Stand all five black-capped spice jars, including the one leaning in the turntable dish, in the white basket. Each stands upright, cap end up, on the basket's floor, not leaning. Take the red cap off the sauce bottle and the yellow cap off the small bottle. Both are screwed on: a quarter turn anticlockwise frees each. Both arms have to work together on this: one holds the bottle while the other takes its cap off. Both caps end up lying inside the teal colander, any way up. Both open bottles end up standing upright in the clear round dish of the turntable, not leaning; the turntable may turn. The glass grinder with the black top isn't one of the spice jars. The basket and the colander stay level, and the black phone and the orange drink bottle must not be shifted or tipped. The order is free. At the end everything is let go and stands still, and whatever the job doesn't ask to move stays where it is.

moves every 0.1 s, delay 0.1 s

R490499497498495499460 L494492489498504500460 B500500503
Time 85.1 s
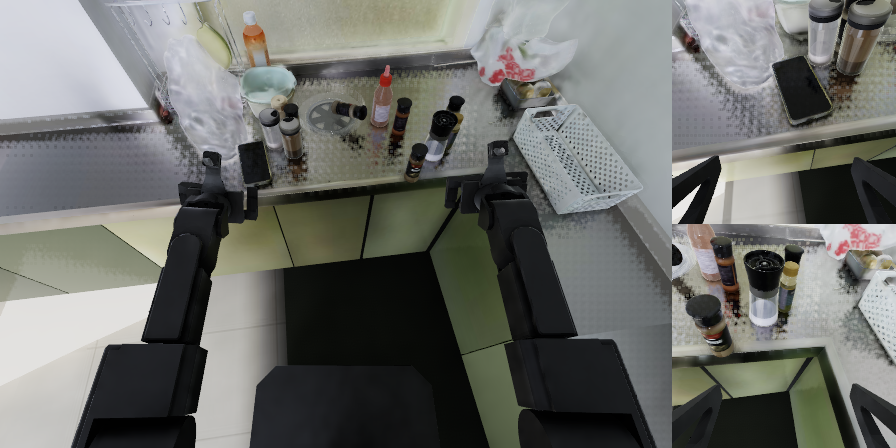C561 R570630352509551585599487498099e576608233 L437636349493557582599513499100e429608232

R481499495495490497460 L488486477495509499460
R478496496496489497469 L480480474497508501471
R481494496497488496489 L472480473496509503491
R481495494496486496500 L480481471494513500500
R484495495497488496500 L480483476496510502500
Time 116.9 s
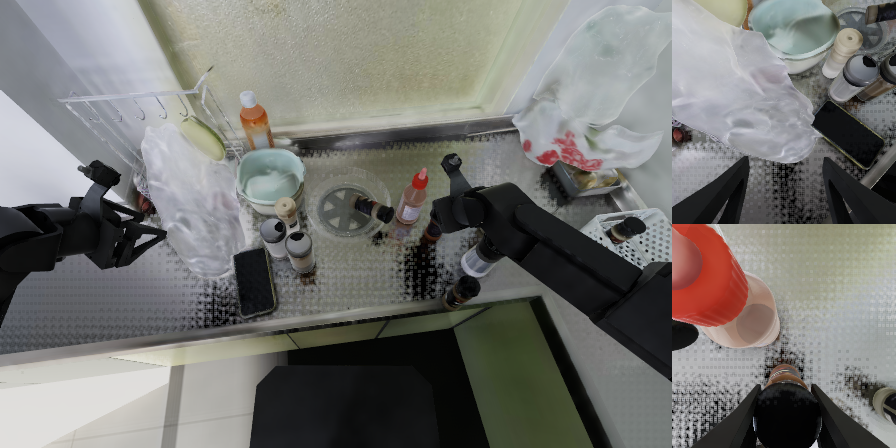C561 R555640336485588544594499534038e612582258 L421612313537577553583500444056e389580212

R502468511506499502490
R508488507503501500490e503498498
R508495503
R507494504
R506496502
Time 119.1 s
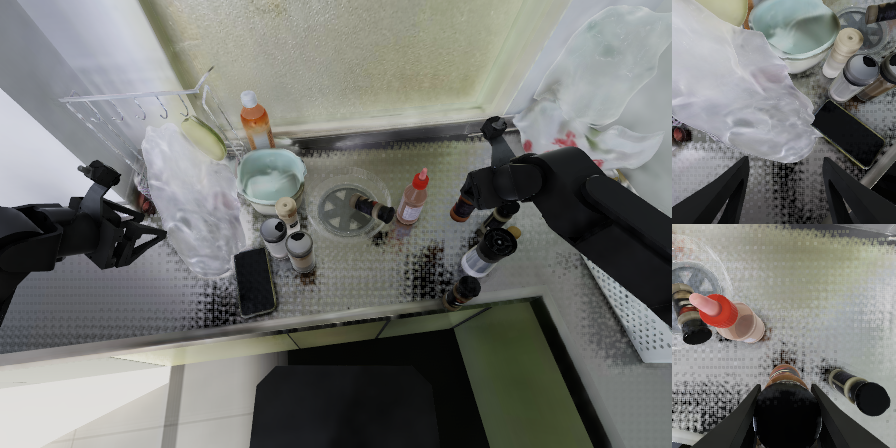C561 R564618337484587547595500532038e622574255 L421612313537577553583500444056e389580212

R534477494501503500490
R529483492500502501490
R520488494
R524489495500502500490e510489485
R526489492500503501490e511487482
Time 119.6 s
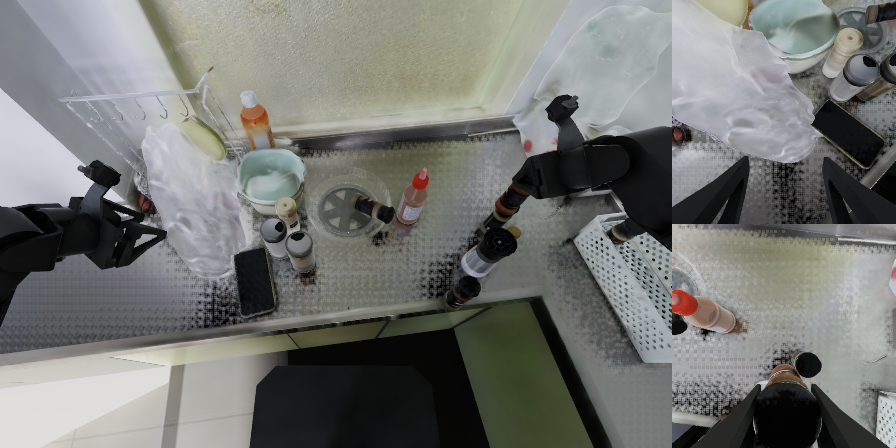C561 R583606334487587548596499526038e633561246 L421612313537577553583500443056e389580212

R534488490500504500490
R525491493
R523493493500502500490
R524496489500502501490
R536495485499504499490
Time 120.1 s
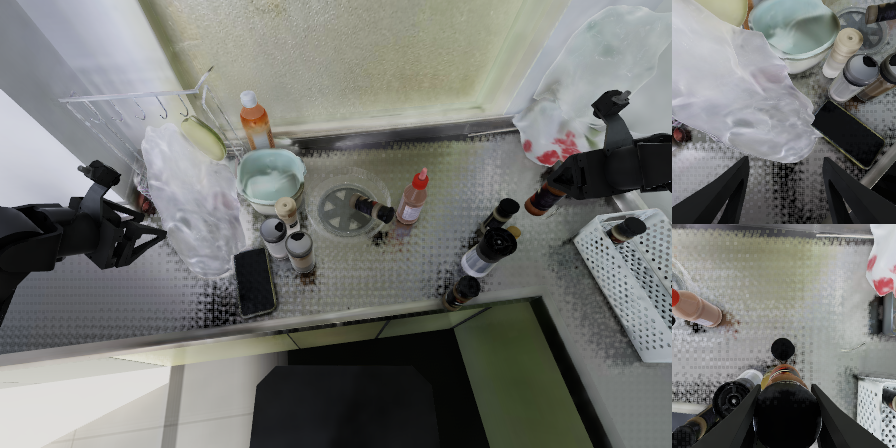C561 R595602330488586549597500523038e639554238 L421612313537577553583500444056e389580212

R540494486499504499490
R538497487500504499490
R538502485499504500490
R540505485498505500490
R544505486498506498490e506473485
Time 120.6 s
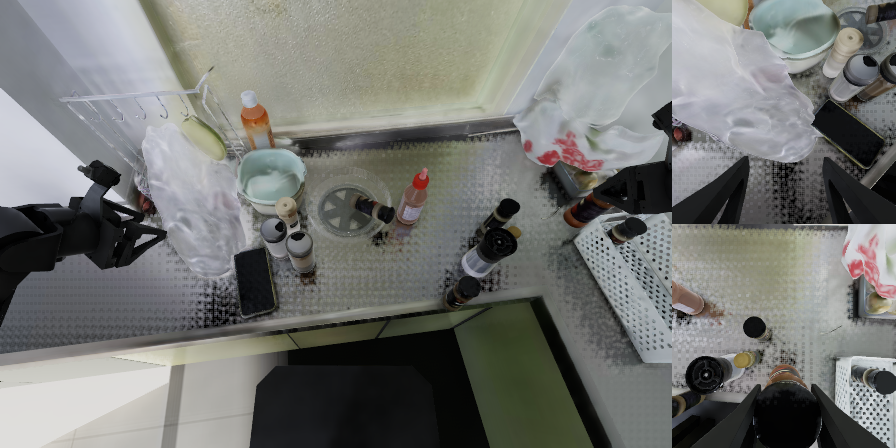C561 R608600323489586550598501520038e644541229 L421612313537577553583500444056e389580212

R542505487499505499490
R542506487499505500490
R546507487498505498490
R546506489499506498490
R546508492499506499490
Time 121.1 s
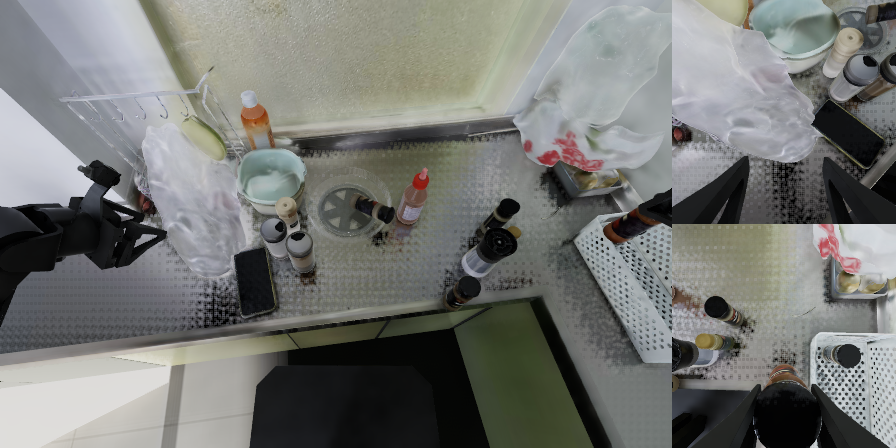C561 R627602316492586550599501515038e646526224 L421612313537577553583500444056e389580212

R546509493498505499490
R548509495500507499490
R548510498500507498490e500511496
R547514499499507499490e499523495
R545515504502508500490
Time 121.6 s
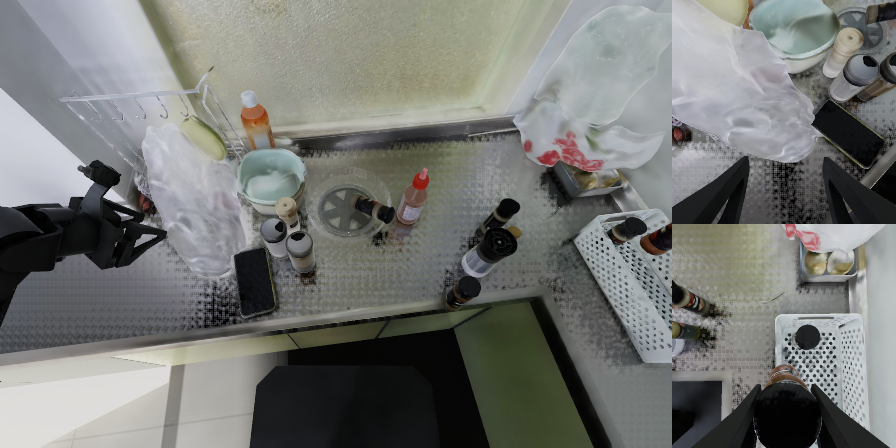C561 R643606313495588548599499512038e647521225 L421612313537577553583500444056e389580212

R539528499499507501490
R534534499499507501490
R530534502500508502490
R522538500499507502490
R517540501500506501490
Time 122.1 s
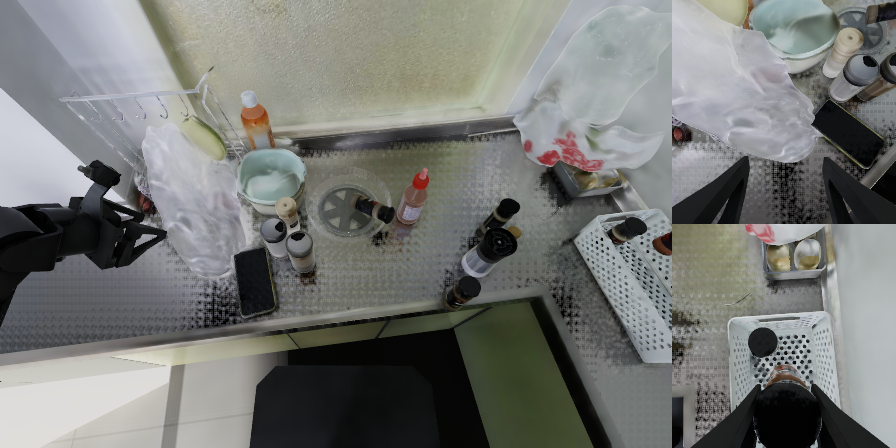C561 R660616316499586551600498505038e645537225 L421612313537577553583500444056e389580212

R511540499499505502490
R506530498499504502490
R505523498499503501490
R502522499
R503521500
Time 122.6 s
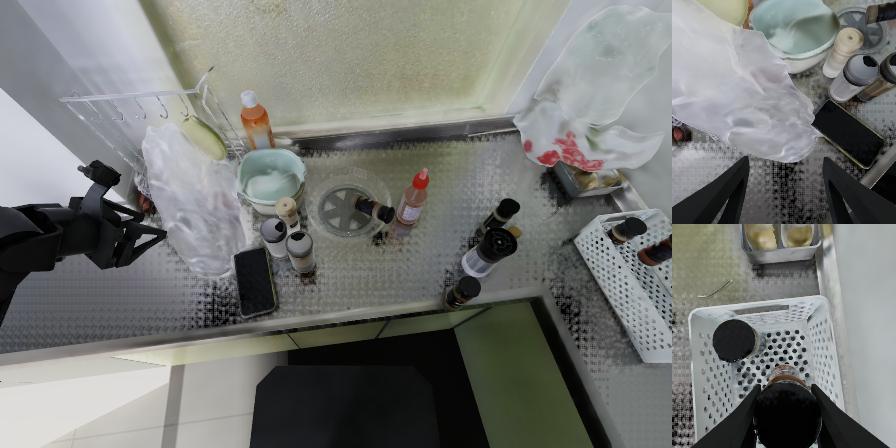C561 R663628316500587550600499502038e642547229 L421612313537577553583500444056e389580212

R498522498
R499519498
R500515499
R500513500
R499515499
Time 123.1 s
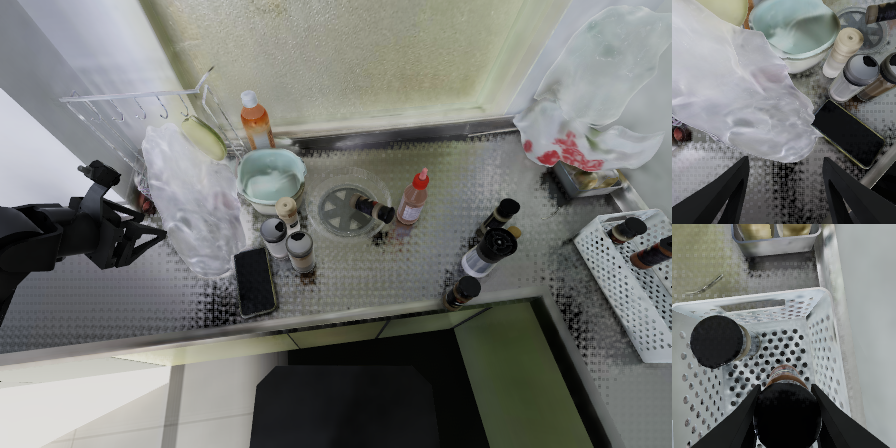C561 R664634316501586550600498501038e641551231 L421612313537577553583500444056e389580212

R498515500
R498514499
R498510499
R498508499
R498506500
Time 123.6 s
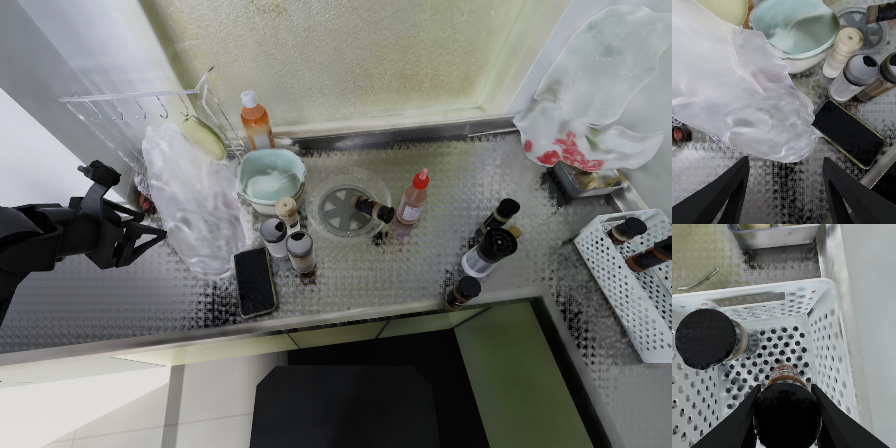C561 R664637316501587550600499501038e640553232 L421612313537577553583500444056e389580212

R498506500
R498505500
R499502500
hold
hold
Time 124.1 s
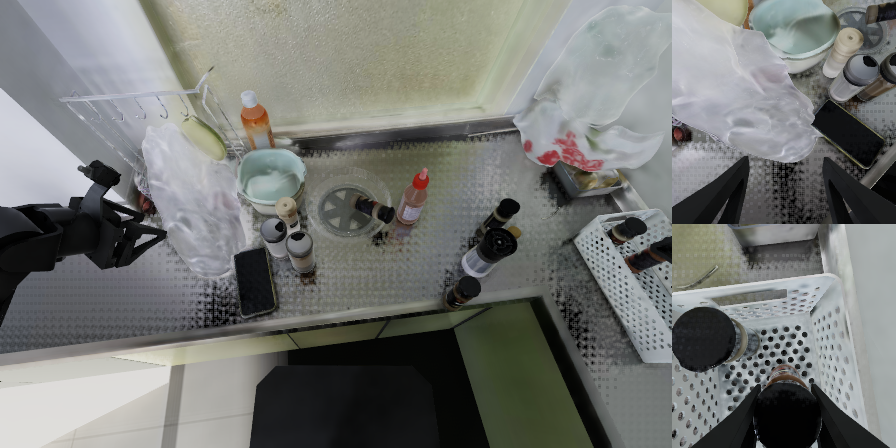C561 R664639316500587550600500501038e639554233 L421612313537577553583500444056e389580212

hold
R500500500500500500521
R500500500500500500521
R500500500500500500519
hold
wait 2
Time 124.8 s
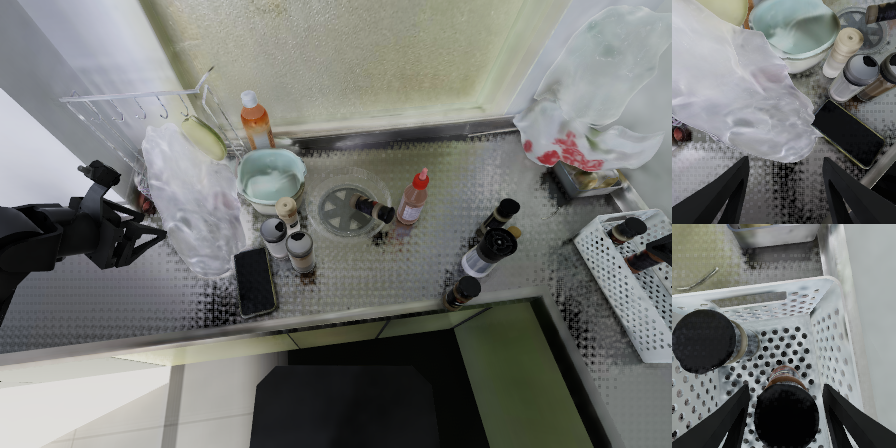C561 R664638316500587550600500501056e639554233 L421612313537577553583500444056e389580212

hold
R497479500
R493457501
R475446510500498499514
R464445520500499498514
R449461522501496501508
R449474517500495502500
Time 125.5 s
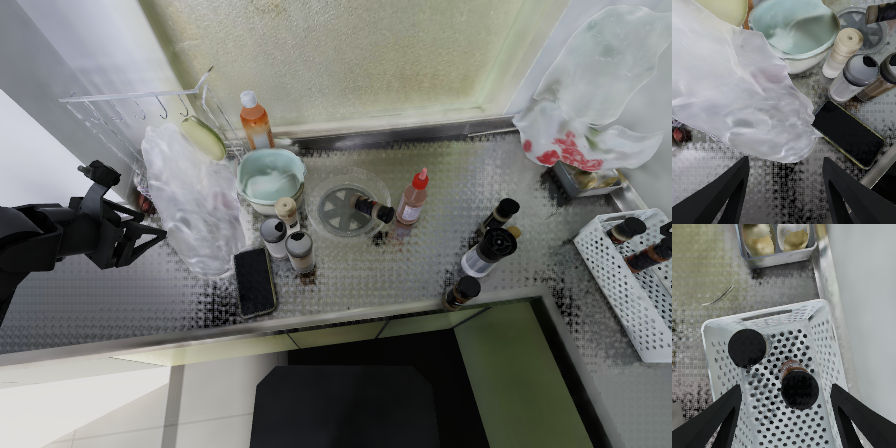C561 R657623318504589546600498496069e643545228 L421612313537577553582500443056e389580212

R458479513499498501500
R472483511
R468485513502498501500
R466487513500500501500
R455485517500498502500
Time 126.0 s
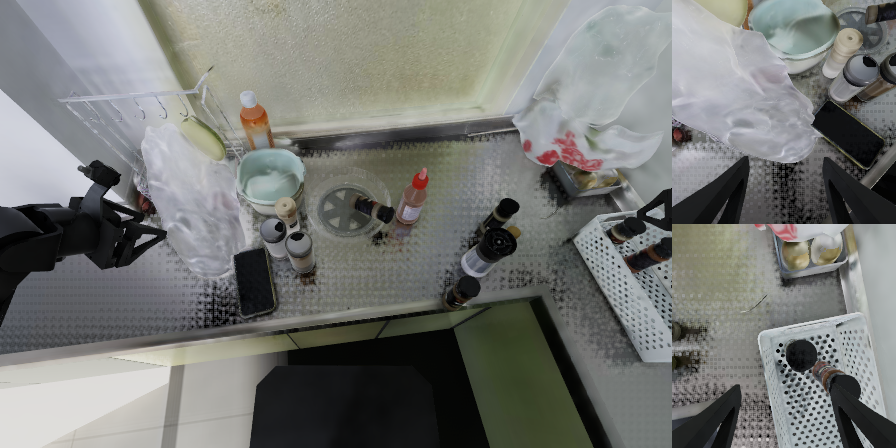C561 R644616322504590543600498494069e642546229 L421612313537577553582500443056e389580212

R453489516500497502500e492521510
R454493515500498502500e490524512
R456495515500499503500
R457495515500498501500
R458496514499499500500
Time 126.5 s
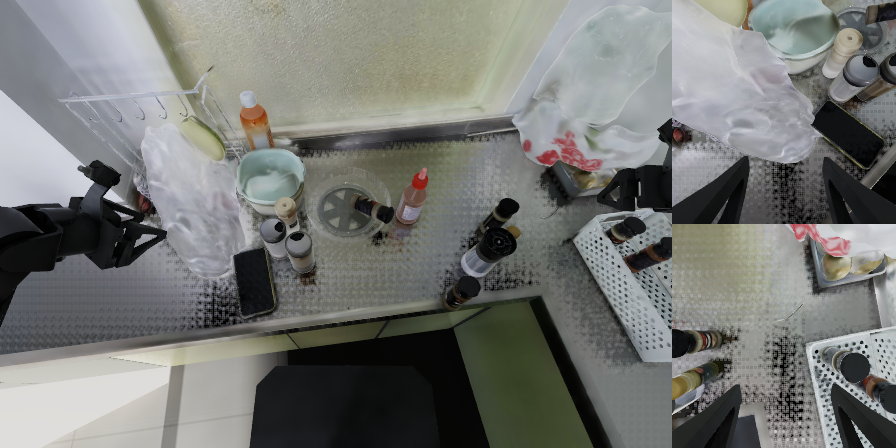C561 R626613329504592540600499493069e639555234 L421612313537577553583500444056e389580212

R457499513
R456501514500498502500
R459503512499499502500
R459502513499499502500
R460504513
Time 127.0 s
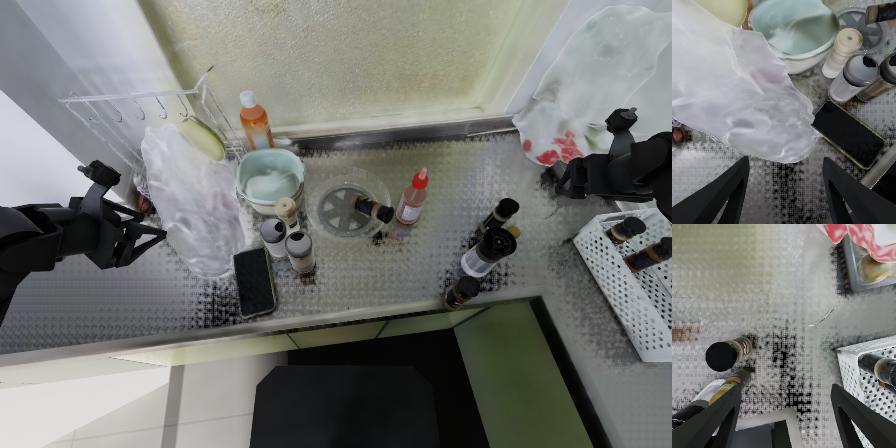C561 R611615334504593537600498492069e633563243 L421612313537577553583500444056e389580212

R462506512499499501500
R465507510
R475505508499500502500
R486508504
R494512503e497500506
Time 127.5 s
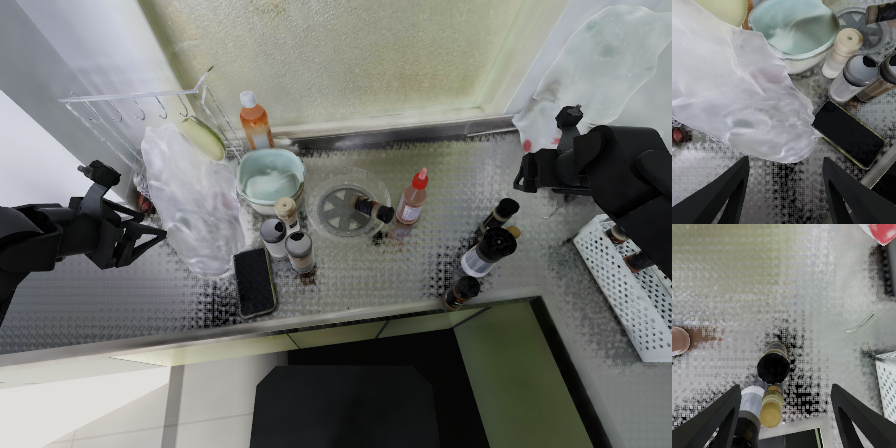C561 R594618339503594535600500493069e625571252 L421612313537577553583500444056e389580212

R494514502e497500506
R494511501
R495507502
R494507501
R494507501
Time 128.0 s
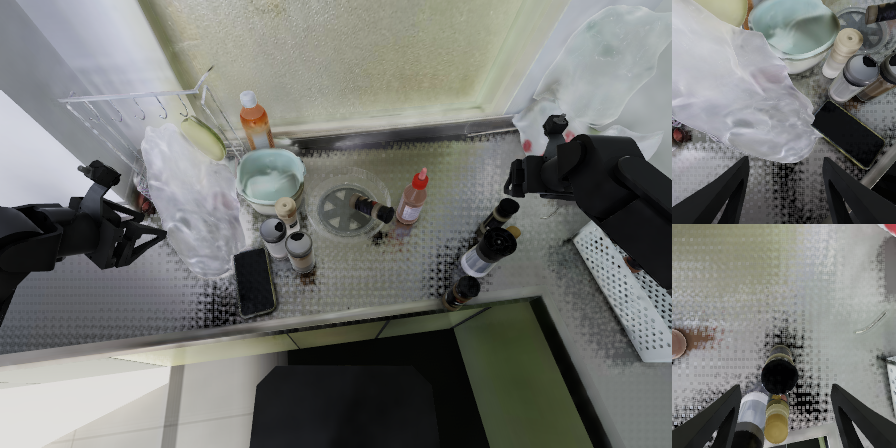C561 R593623339503594534600500492069e624572254 L421612313537577553583500444056e389580212

R496507501
R496507501
R496505500
R497503500
hold
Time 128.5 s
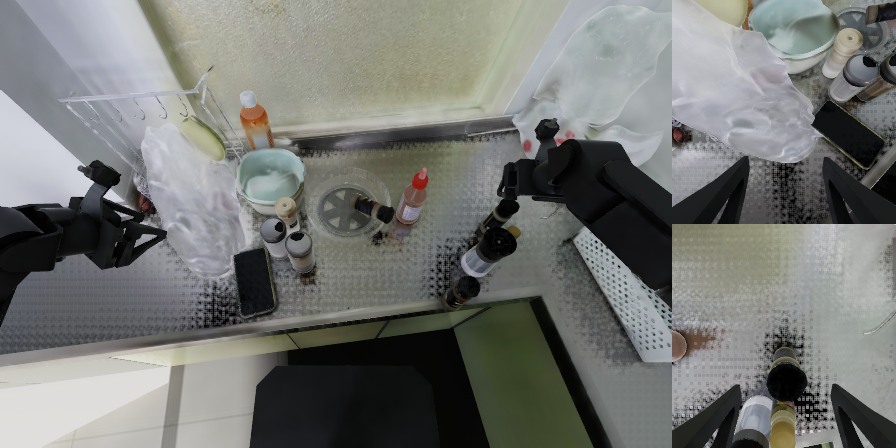C561 R591626340503594534600500492069e622574255 L421612313537577553583500444056e389580212

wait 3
R499513498
R500525497
R501534495
R501539493497500500500
R501529494
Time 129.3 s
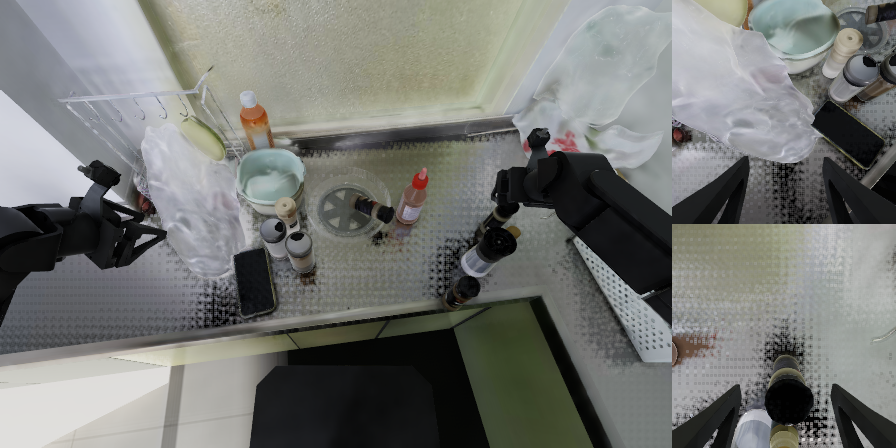C561 R591632341503593537600500492069e620576254 L421612313537577553583500444056e389580212

R502519495
R502509496499501500460
R501505496499501500460
R499503496499500500460
R498503497499500500465
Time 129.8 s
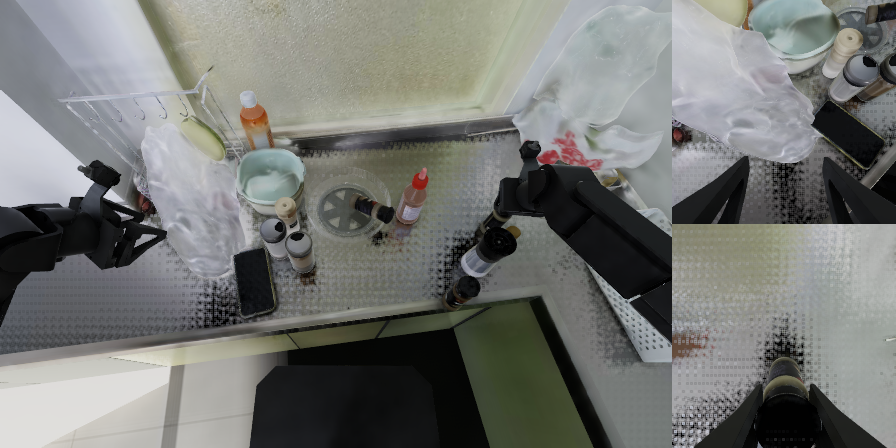C561 R591640341503594535600500492035e618578254 L421612313537577553583500444056e389580212

R499503497499500500466
R499502497499500500466
R499502497499500500466
R498478497
R498453498
R498456504503498500490
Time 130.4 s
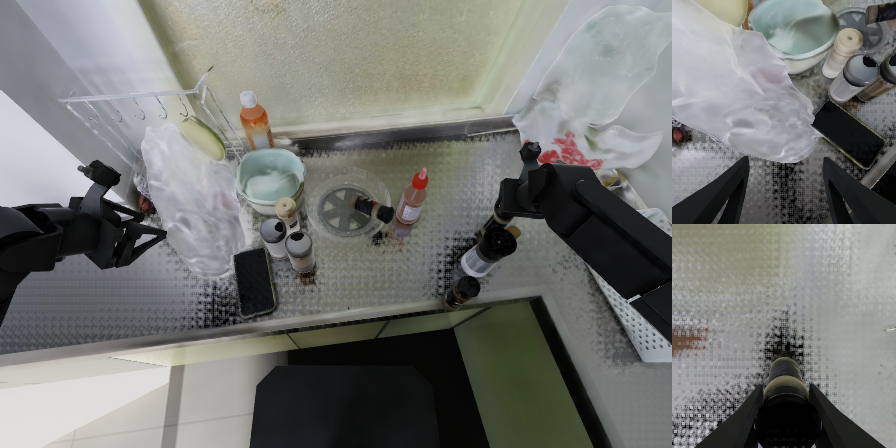C561 R590638338503595530600500490035e619578254 L421612313537577553583500444056e389580212

R506469510506498499490
R507484509504500499490
R507488506
R507488506
R507488506
R506489506
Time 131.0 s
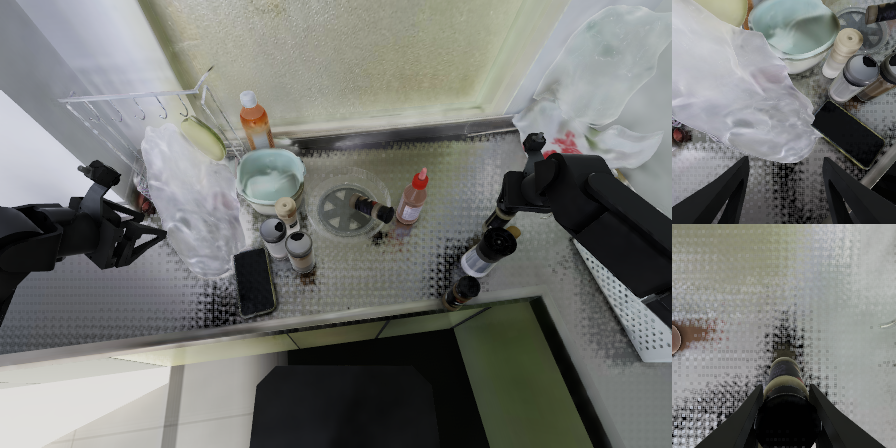C561 R589632338502595532600500492035e620576254 L421612313537577553583500444056e389580212

R504491505
R501495503
R500497501
hold
hold
hold
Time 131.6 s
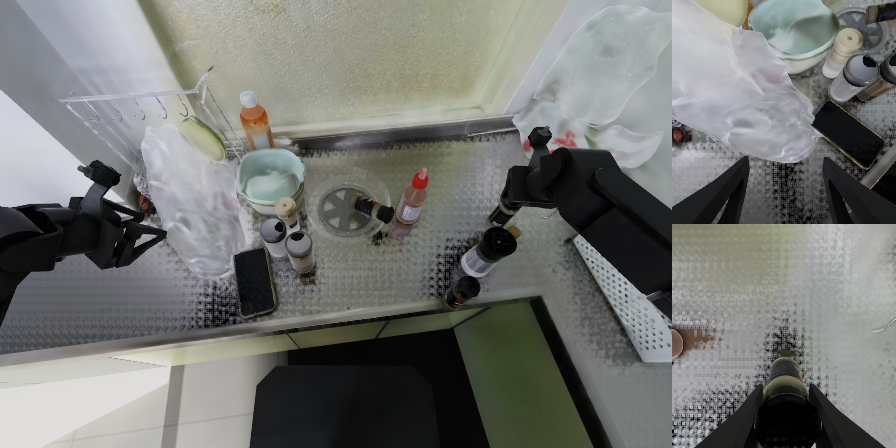C561 R589630339503594533600500492035e621575254 L421612313537577553583500444056e389580212

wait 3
R518487491
R536474482500499500490
R546471479
R539482478499499498490
R525488480
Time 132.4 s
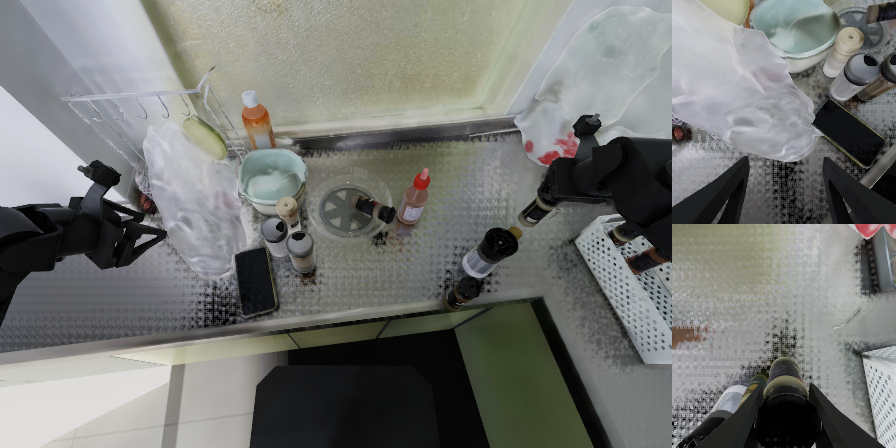C561 R602620336504593535600499492035e630567248 L421612313537577553583500444056e389580212

R515494485
R521493486
R525492484499499501490
R534491479
R526494486
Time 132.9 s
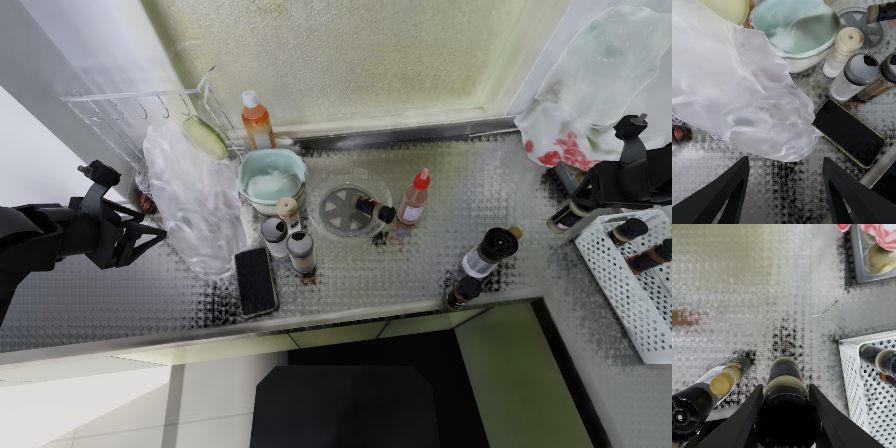C561 R614613328501594535600501495035e637557239 L421612313537577553583500444056e389580212

R523497487499500499490
R525499484
R538499477498500499490
R543497479
R543502479498501498490
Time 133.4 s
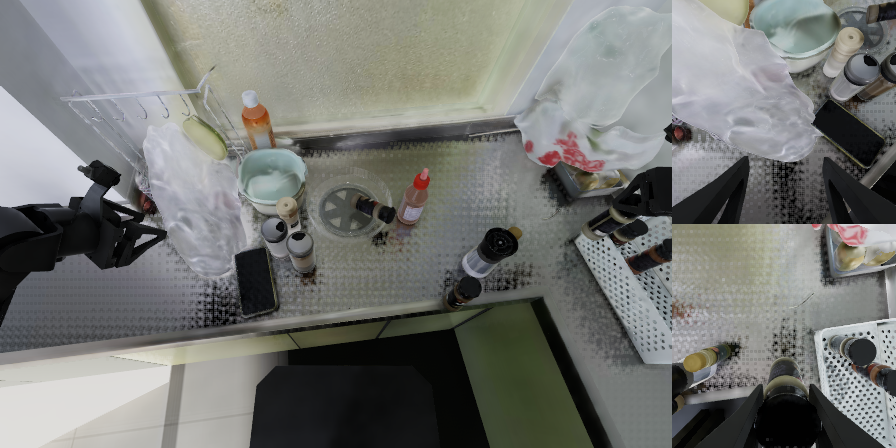C561 R626609322499593536600501498035e642546231 L421612313537577553583500444056e389580212

R539506478497501499490
R540509476497502499490e504481487
R542511476497502498490e503483488
R540513476497503499490
R537519476497502499490
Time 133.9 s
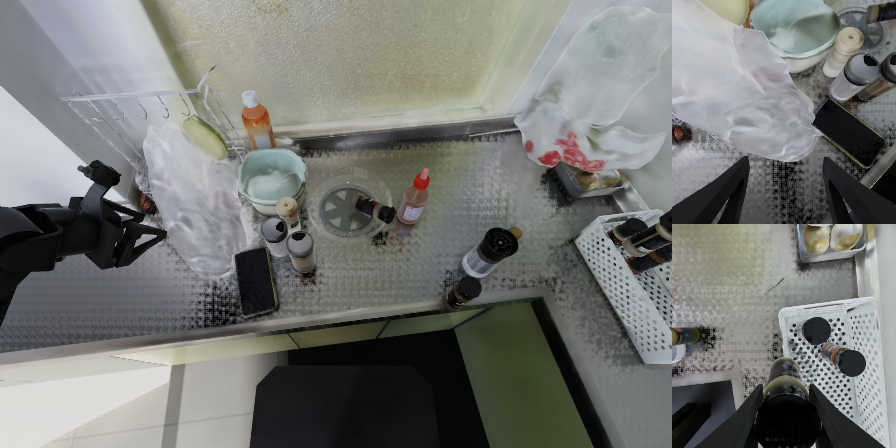C561 R642610313499593536600501501035e645535224 L421612313537577553583500444056e389580212

R535524477
R532528477498502499490
R525535480498503500490
R518542483497503500490
R510545486497503501490
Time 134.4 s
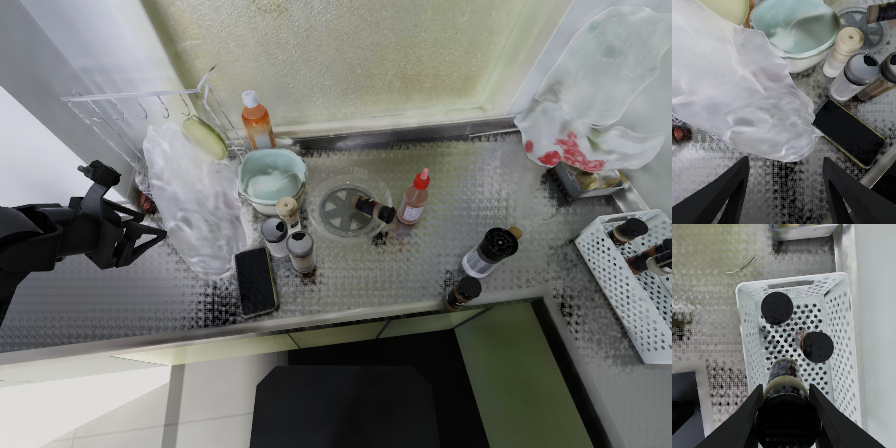C561 R655618307501593536600498502035e645534223 L421612313537577553583500444056e389580212

R503535487497502502490
R504527491498502501490
R504524494
R504524495
R499527492497502501490
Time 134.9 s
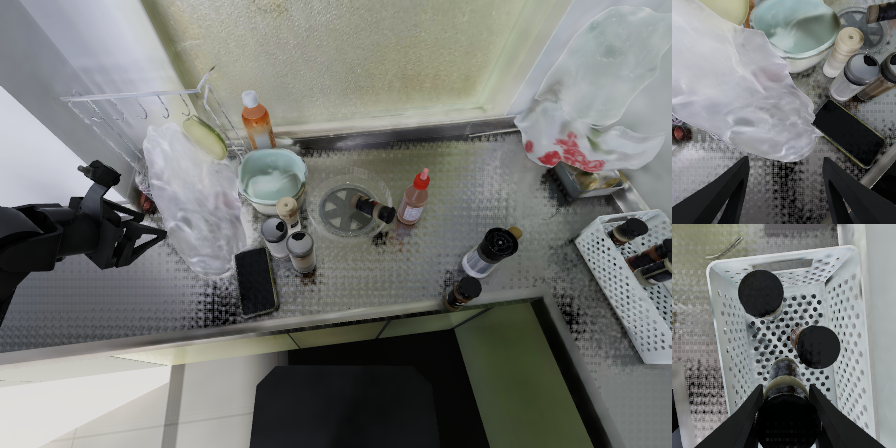C561 R657629306501593536600498501035e644542224 L421612313537577553583500444056e389580212

R499524491497502501490
R500518493
R501516493
R500517494
R499519493
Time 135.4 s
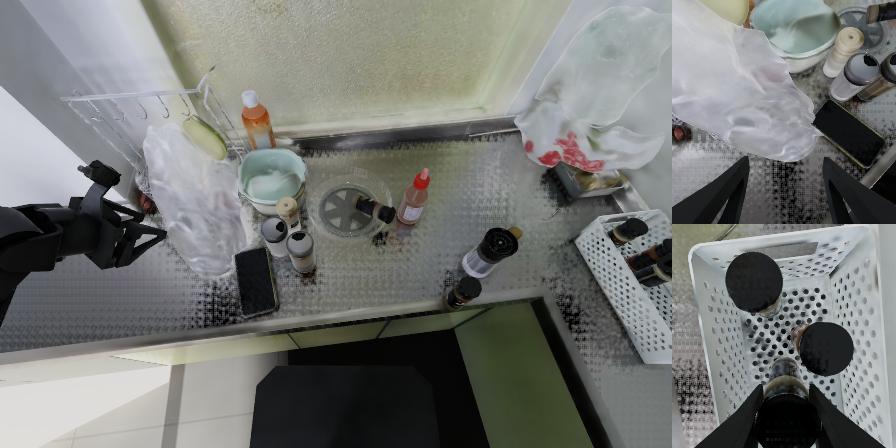C561 R657634305501594535600498501035e642547225 L421612313537577553583500444056e389580212

R498518493
R499515493
R499511494
R499510494
R499510493
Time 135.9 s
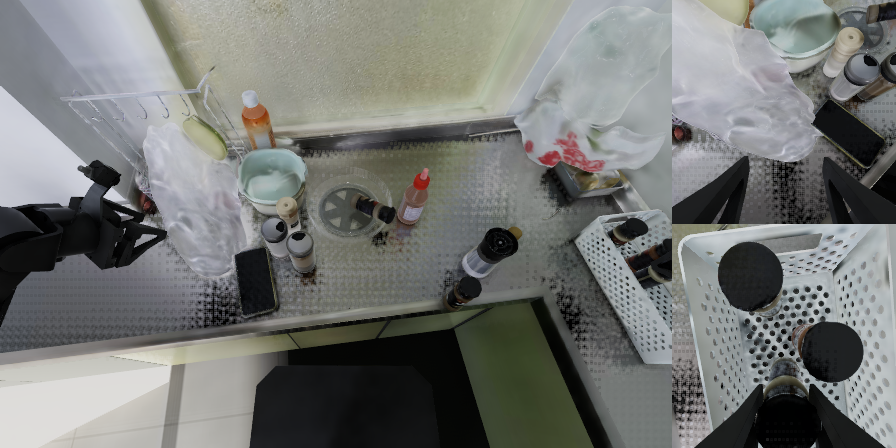C561 R657637305501594535600499500035e642549225 L421612313537577553583500444056e389580212

R499510493
R499510493
R498508494
R499505496
R499502497
R500502498
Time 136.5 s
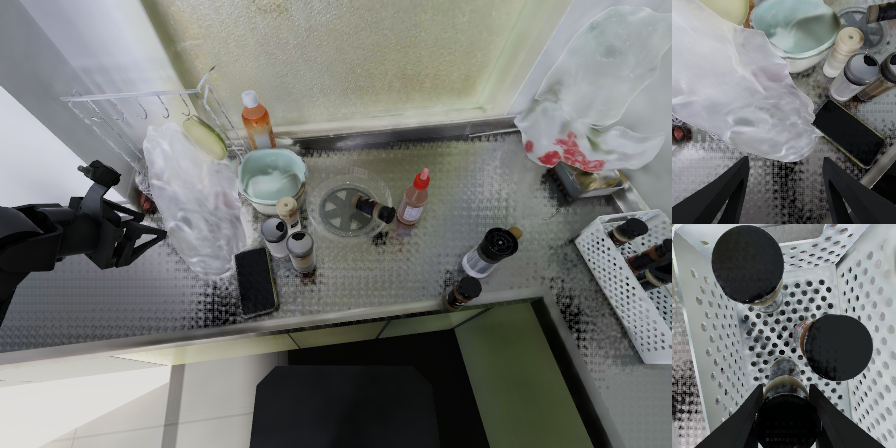C561 R657639304501594534600499500035e641550225 L421612313537577553583500444056e389580212

R499502499
R500502499
R500502498
R500502498
R500502498
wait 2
R499501499500500500524
R499501499500500500524
R499500500500499501522
R500498501
R503496502
R501496502
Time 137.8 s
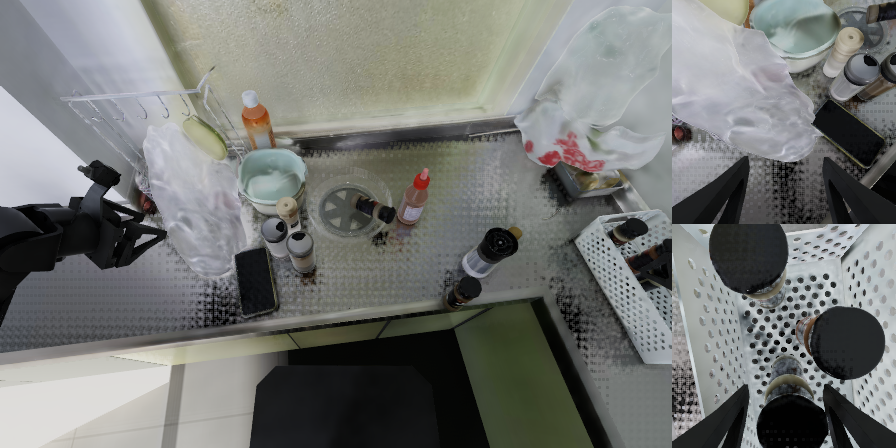C561 R656640303500594534600500500057e641550225 L421612313537577553583500444056e389580212

R500496502
R497474502
R495453502
R477446502503495498513
R461450505505494498513
R444470501503491502508
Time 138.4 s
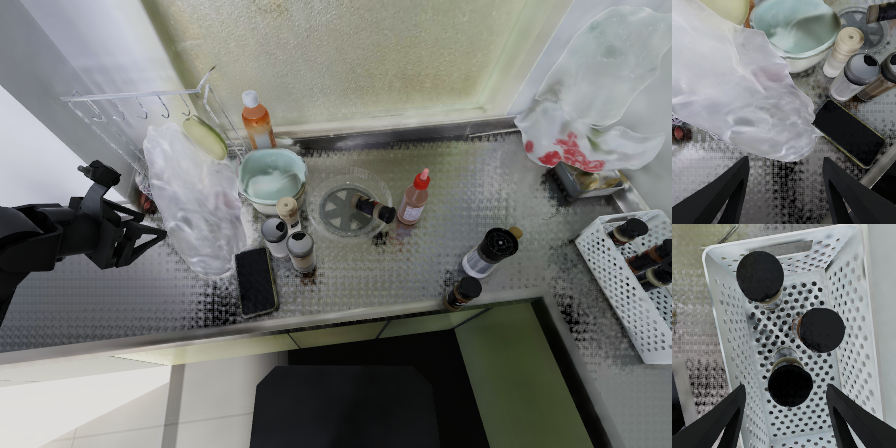C561 R654626302503594535600498497065e644539222 L421612313537577553583500444056e389580212

R446479500502491502500
R456481500503494502500
R472485501502495501500e500495494
R472485502502496500500e500500494
R468487502503497500500
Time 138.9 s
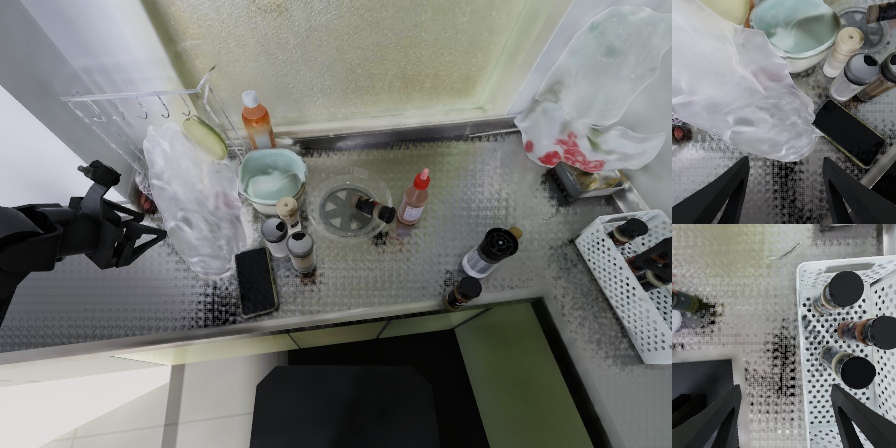C561 R636618302499593538600499505069e646531219 L421612313537577553583500444056e389580212

R455489497502494502500
R454490498503495503500
R455492498503495502500
R456494497502495502500
R454495497502495503500
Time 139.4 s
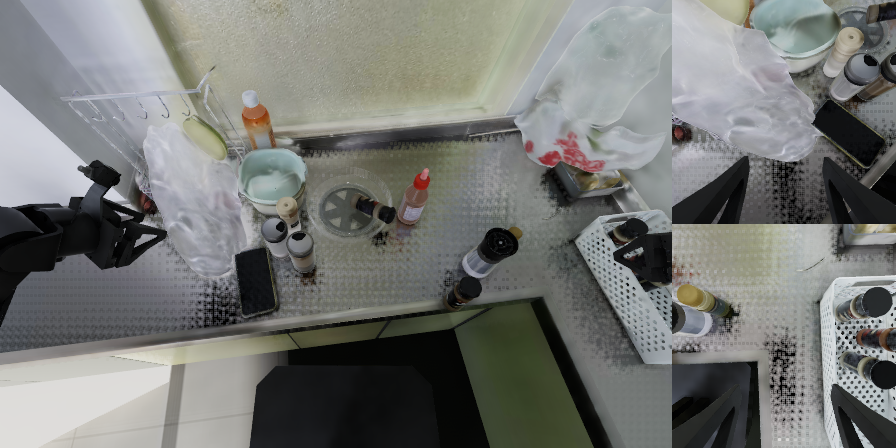C561 R621614301498591540600498510069e645533217 L421612313537577553583500444056e389580212

R454494498503495502500
R456496498503496503500
R454497498503495503500e493528499
R455498498502496502500
R455498498502496504500
